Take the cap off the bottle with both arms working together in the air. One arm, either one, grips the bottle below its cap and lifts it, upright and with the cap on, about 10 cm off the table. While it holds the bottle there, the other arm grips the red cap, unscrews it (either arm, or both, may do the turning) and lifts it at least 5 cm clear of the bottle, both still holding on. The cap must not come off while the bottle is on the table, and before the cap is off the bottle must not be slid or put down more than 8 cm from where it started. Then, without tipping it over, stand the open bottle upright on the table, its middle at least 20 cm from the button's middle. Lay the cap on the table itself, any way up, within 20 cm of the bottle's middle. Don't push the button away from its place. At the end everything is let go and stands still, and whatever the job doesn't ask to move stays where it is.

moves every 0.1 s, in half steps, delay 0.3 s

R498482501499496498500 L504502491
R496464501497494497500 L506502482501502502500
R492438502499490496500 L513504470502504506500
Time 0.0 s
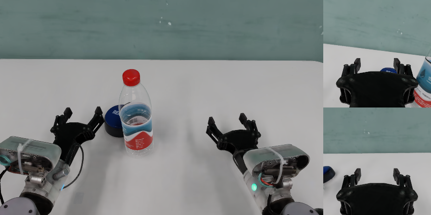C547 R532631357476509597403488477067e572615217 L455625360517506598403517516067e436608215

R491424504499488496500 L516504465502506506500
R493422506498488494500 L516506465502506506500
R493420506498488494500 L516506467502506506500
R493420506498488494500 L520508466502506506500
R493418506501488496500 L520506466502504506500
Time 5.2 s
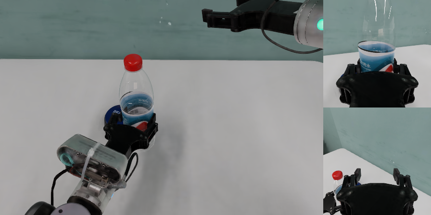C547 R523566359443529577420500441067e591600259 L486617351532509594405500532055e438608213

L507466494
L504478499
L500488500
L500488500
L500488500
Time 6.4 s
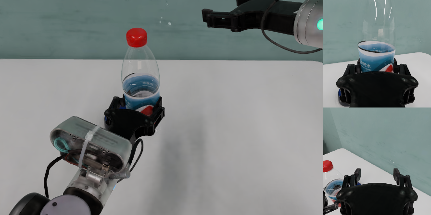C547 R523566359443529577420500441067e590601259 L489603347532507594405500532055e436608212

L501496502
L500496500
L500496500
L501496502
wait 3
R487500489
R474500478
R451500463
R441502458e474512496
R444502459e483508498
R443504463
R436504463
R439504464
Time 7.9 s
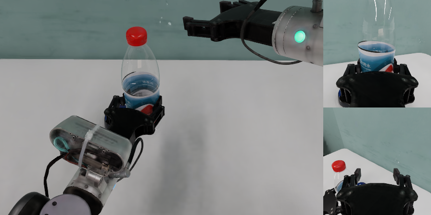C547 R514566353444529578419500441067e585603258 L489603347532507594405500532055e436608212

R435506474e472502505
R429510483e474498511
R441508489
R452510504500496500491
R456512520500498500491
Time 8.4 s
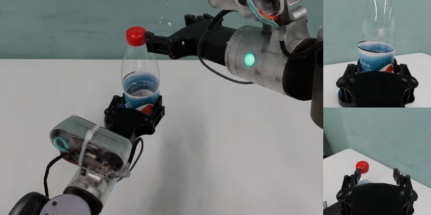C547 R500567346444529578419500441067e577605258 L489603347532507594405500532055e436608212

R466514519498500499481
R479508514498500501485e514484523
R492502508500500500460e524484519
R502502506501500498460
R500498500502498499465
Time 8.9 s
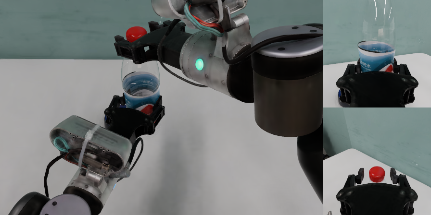C547 R489570348443530576420499440050e572604261 L489603347532507594405500532055e436608212

R500500500500500500469
R500500500500500500469
R500500500500500500469
R499500498500492500490 L499500498500508500490
R499500498500482500490 L499500498500518500490
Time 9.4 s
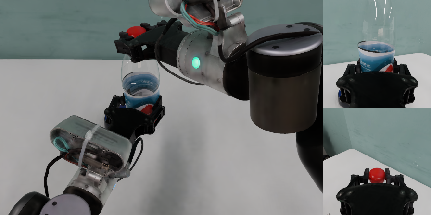C547 R488570349443529577420500440031e577601264 L489603347532507594405500532055e435608212

R500500500500472500490 L498500501501528502490
R500498500500466500490 L498500501501534502490
R500498500500464500490e580442529 L496498501501536502490
R500500500501464498490e569438527 L497500503501536502490
R502502501501464498490 L497502503501538502490
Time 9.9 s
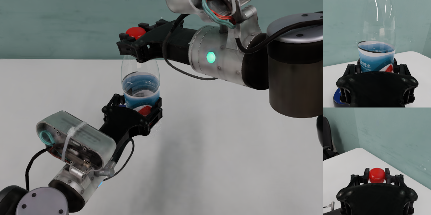C547 R488570348431529567430500428031e584597266 L490603347546507588411501546055e430606215

R502502501499464498490 L497502503501538502490
R503502503499464498490 L497500503501536502490
R501500504502464499490 L497500503500536500490
R501502504500466500490 L497502503500536500490
R502504506499466498490 L495502505501536502490
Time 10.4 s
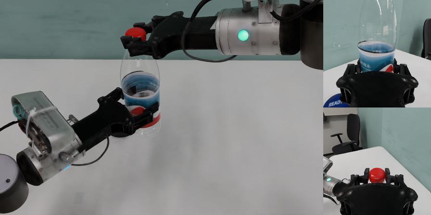C547 R488569347411529536462500407031e598583273 L490603347576506565435501576055e419601227

R502502506499472498490 L495500505501528502490
R502502506499480498490 L496498507500520500490
R501484504499490498490 L499498504499512498490
R502466506 L499496504
R501446502
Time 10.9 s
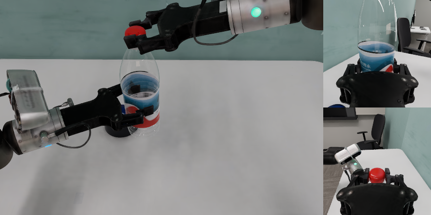C547 R488569347405529509490500400031e598573280 L489604346591507540460500592055e417597240

R501442502
R498446499
R498456499
R498470499
R498476499
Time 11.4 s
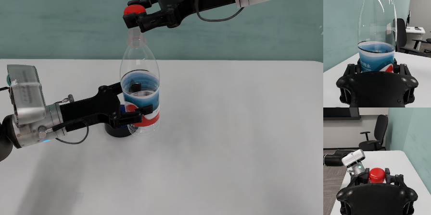C547 R488560348405530509490500400031e596569283 L490603347592506539461500592055e417596242

R499478498
R499478498
R498482499
R497482497
R499482496
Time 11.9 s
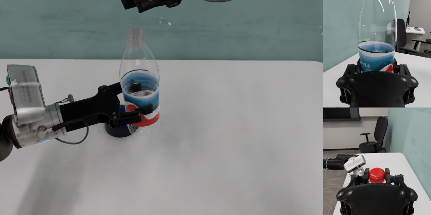C547 R488553348405530509490500400031e596566284 L489603347592506539461500592055e417596242

R499482498
R498490499
R497494497
R497498497
R497498497
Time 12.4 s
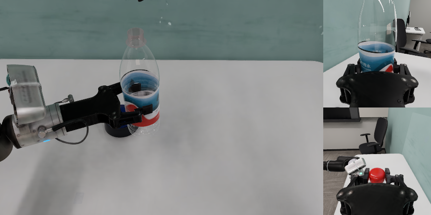C547 R488550348405530509490500400031e595564285 L489603347592506539461500592055e417596242

R497498497
R497498497
R497498497
R499498496
R499498498
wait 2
R516506490500502500490 L505502495
R532512481 L510504489
R550524477500506500490 L516506481501498502490
R556530471500508500490 L519508478
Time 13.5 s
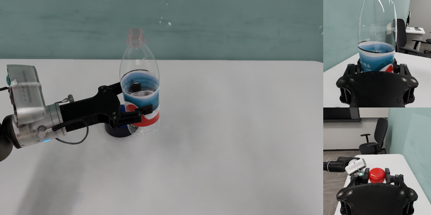C547 R488549347405529509491500400031e596564284 L490603347592506539461501592055e417596242

R560534468500508500490 L523508475
R538524478 L514504484
R536528480500506500490 L514506484500498500490
R545536476500508500490 L518506483
R554546471499508498490 L521510476
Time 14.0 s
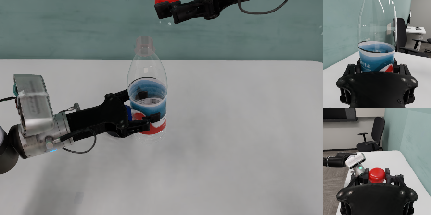C547 R501555341405529515485500401031e608570274 L493604342592507540460501592055e417598238

R536532478 L516506483
R532536481498506501490 L516506483
R540546477498508501490 L520506482502498499490
R547560475499508498490 L525510477
R530540482 L518506481
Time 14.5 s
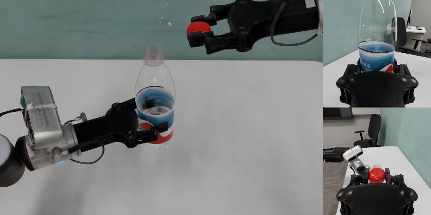C547 R511563336406529520479501402031e618572262 L496606339591507541459500591055e417599234

R526544483498504501490 L516506483
R530554482498506501490 L518508483500498500490
R536570480498508499490 L523512477
R523546486499506498490 L518508483
R521550486498506499490 L517510485
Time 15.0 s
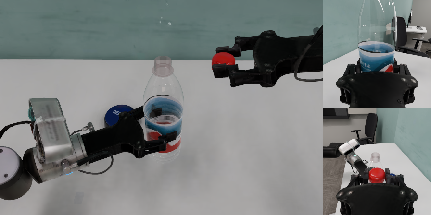C547 R521575331408529525474501404031e625573250 L500609335590507543457501590055e418600230

R523558486500506500490e512500460 L518512483
R526574483498508499490e514500457 L522514480502498499490
R517550487498506501490 L517508485
R515552488498506501490 L515510486
R516564490500506500490 L515516486
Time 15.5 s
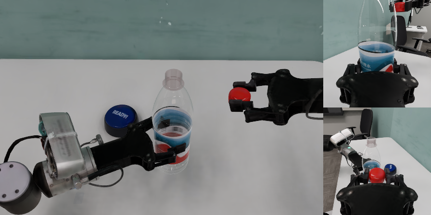C547 R527589328410529531467501405031e629571240 L504612331590507544456501590055e419601227

R519578487498506499490 L518522483
R514558492496506499490 L513516488
R513558493496506499490 L510516491
R511566493499508498490 L510522491502498499490
R512580491498508499490 L512528489
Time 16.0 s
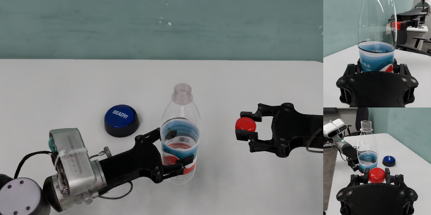C547 R530601326411528535463501407031e631571235 L507616328590507544456500590055e420602224

R508556492 L510520491
R507558496498506499490 L507518496
R505566497500508500490 L507522496500498500490
R506580490496508501490 L507526494
R507558494496506499490 L507516494
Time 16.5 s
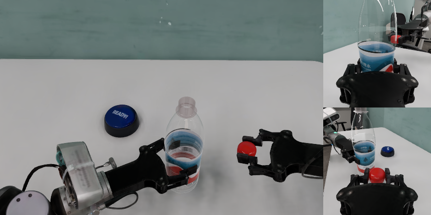C547 R533616325414529541458502409031e630574232 L508621326589507545455500589055e422603222

R503556497498506499490 L505514497
R502562499500506500490 L504514499
R502570493498506501490 L504514499
R503552495498506501490 L504508499
R501542496 L506504498
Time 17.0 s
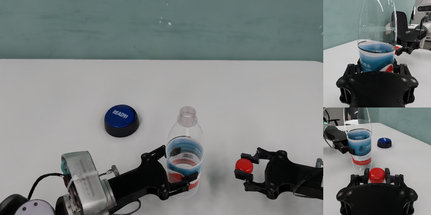C547 R534629325416529545453501412031e627579231 L508626326589507546454501589055e423604222

R501536498498504499490 L506502500502498499490
R501534498 L506500500
R501528498500502500490e488518493 L505500497
R501524498e490516492 L505500497
R501518498 L506500498
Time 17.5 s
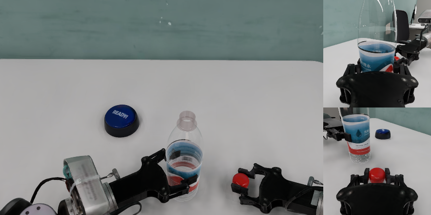C547 R534641325418530549449500414031e623585230 L508628326588507547453501588055e424604222

R501516498500502500490 L506500498
R499516498 L504500499
R499520498498502501490 L504500499
R501514498 L504500499
R501508498499502498519 L504500499500502500514
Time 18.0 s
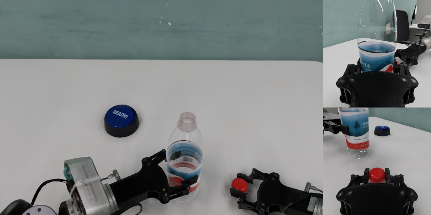C547 R534645325418529550448501414031e622588230 L508629326588507547453501588055e424604222

R499506496499500498519 L504500499500502500512
R498504494500500500516 L504500499500500500510
R499502496 L503504497
R499504498 L503504497
L501506496
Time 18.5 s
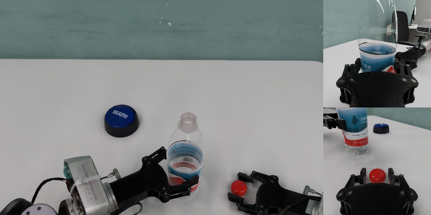C547 R534647325419529551447500415048e621589230 L508628326588506547453500588065e424604222

L501508496
L501508496
L501508496
L501508496
L501508496
L501508496
L501506498
L501504498
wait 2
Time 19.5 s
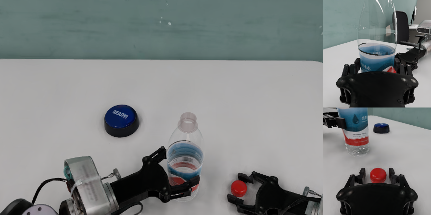C547 R534647324419529551447500415048e621589229 L509628326588506547453500588066e424604222

R503492497500500500517 L493502498
R505484497500500500517 L484502494
R514464492500500500512 L467496486
R522448488 L453490479
R527440485 L450472476
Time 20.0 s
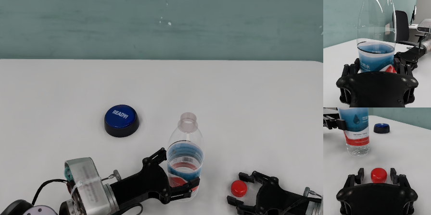C547 R535647324419529551447500415059e622587229 L508628325588507547453501588066e423604221

R525440483 L455456477
R519450485 L466448482
R513460488 L476450486
R507478494 L488470493
R501490498 L496490499
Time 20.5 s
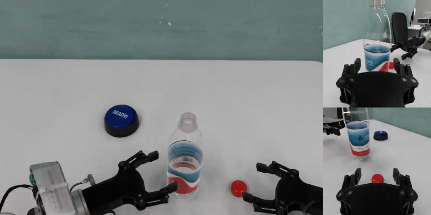C547 R540634321419529551447500415065e629577227 L498622320588507547453501588066e416600215

hold
hold
hold
hold
hold
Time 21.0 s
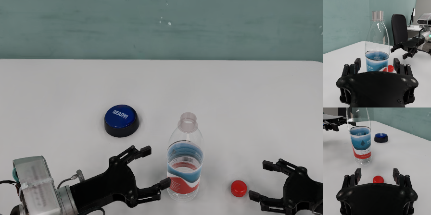C547 R542631319419529551447500415065e631572226 L496617319588507547453500588066e413598213

hold
hold
hold
hold
hold
hold
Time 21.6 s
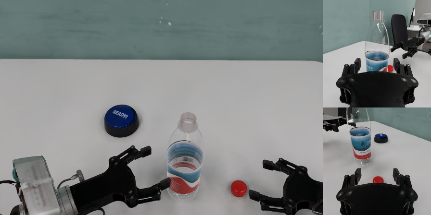C547 R542630320419529551447500415065e631572226 L496617319588506547453500588066e413598213

hold
hold
hold
hold
hold
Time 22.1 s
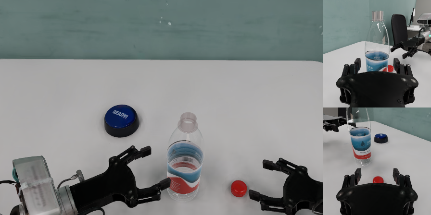C547 R542630320419529551447500415065e631572226 L496617319588507547453500588066e413598213

hold
hold
hold
hold
hold
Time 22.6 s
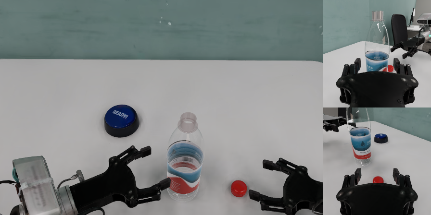C547 R542630320419529551447500415065e631572226 L496617319588507547453500588066e413598213

done
